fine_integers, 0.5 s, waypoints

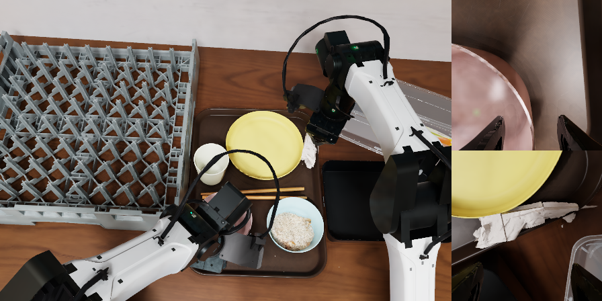R 465 -142 96, 3 0 -100, 90 -43 3, 62. L 205 73 48, 17 -16 -97, -97 14 -19, 37. Camera 15 54 846, 46 2 -89, 7 -100 1
46460,-14160,9627,26394,16766,400,6176,20495,7273,4773,-20072,23521,-3584,3655

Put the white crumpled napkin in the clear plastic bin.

46480,-13815,11913,29700,10170,2283,6474,20489,7271,4786,-20071,23525,-3579,3576
